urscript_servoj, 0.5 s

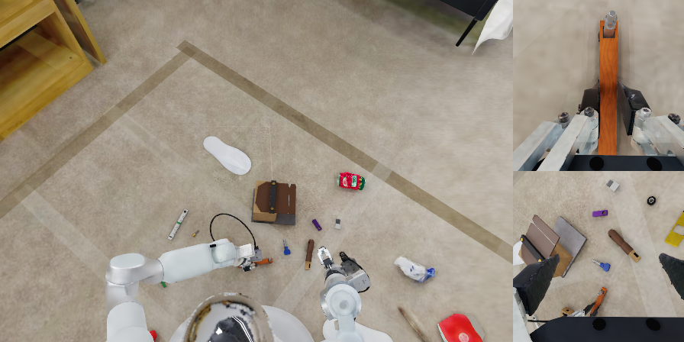R joints -95 70 42 136 96 -18 65, 321 -312 283, 56 -9 -82, -75 -48 -46, 95. L joints 14 -68 69 -72 -35 27 14, 358 -61 17, 6 -43 -90, -99 -14 1, 18. Camera 80 -30 1531, 43 -2 -90, -1 -100 2
servoj([-1.6510, 1.2231, 0.7328, 2.3773, 1.6719, -0.3182, 1.1423]) # right
rq_move(0) # right
servoj([0.2439, -1.1853, 1.2056, -1.2611, -0.6145, 0.4730, 0.2479]) # left
rq_move(208) # left

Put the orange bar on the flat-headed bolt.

servoj([0.2172, -1.1932, 1.2421, -1.2525, -0.6374, 0.4580, 0.2452]) # left
rq_move(255) # left
